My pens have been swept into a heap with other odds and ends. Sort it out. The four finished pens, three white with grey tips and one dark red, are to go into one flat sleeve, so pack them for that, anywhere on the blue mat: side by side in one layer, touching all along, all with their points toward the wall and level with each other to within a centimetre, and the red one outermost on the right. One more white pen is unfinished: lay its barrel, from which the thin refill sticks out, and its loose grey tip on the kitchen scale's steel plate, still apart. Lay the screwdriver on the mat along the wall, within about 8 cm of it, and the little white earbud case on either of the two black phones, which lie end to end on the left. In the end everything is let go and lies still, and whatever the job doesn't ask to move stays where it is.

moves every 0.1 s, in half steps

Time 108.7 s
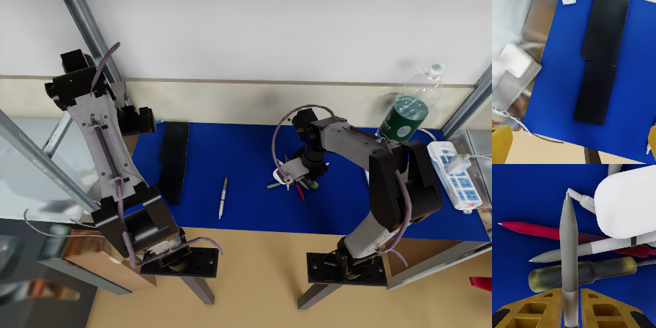C558 R545694359501599511452491587010 L424640359492591540598500522094

R500486502
R500486502
R500486502
R500490502
R500494500
hold
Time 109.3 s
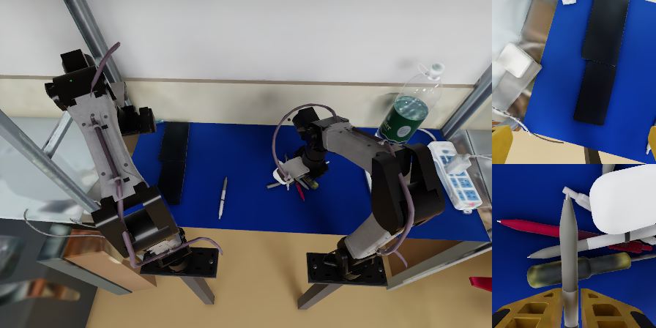C558 R545692360501599513452489587010 L424640359492591540598500522094

hold
R488480501500508500500
R476462499500516500500
R454446506502532502500
R436440511506544502500
R432456507504554502500
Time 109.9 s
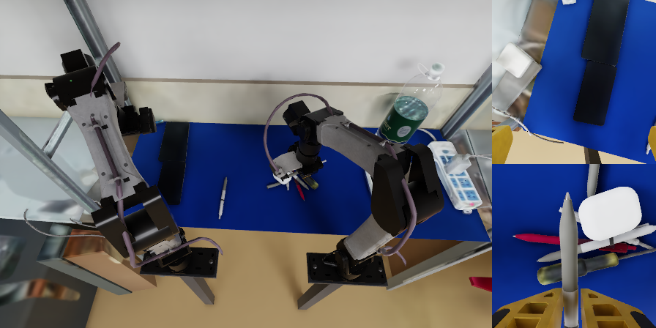C558 R538684358501599511462490592010 L424640359492591540598500522094

R436476505502562500500
R440498503498564500500
R440506503498566498500
R440510503498564500500
R438512501498564500500
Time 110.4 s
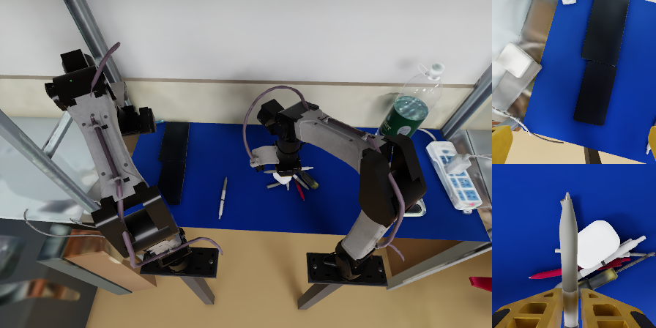C558 R526682356503600508495492600010 L424640359492591540598500522094

R438512501498564500500
R436512501498564500500
R434512501498564500500
R434514499498564500500
R434514497498564500500
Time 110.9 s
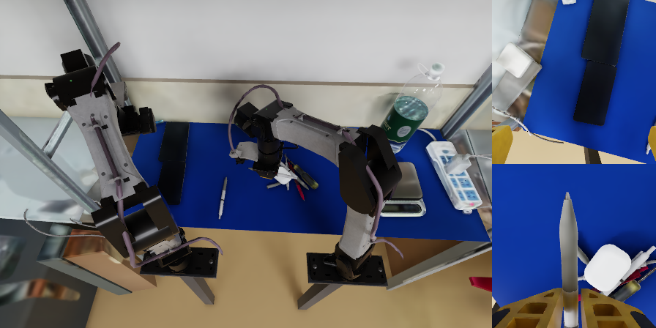C558 R514683356505600505530494595010 L424640359492591540598500522094

R434516495498564502500
R432516495498562502500
R430516493498562504500
R430518493498562504500
R430518491496562504500
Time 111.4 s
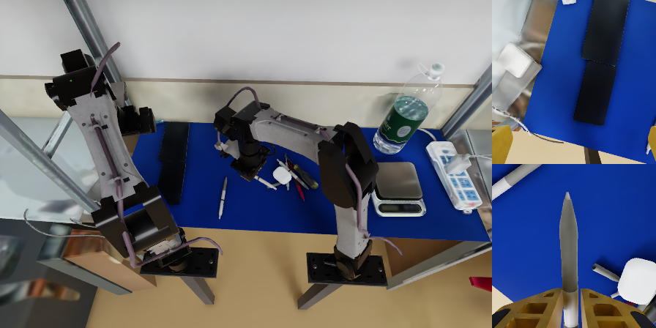C558 R501684354504600503561495579010 L424640359492591540598500522094

R430518491496562502500
R430520491496562502500
R430520491498562502500
R430520491498562502500
R432522491498562502500
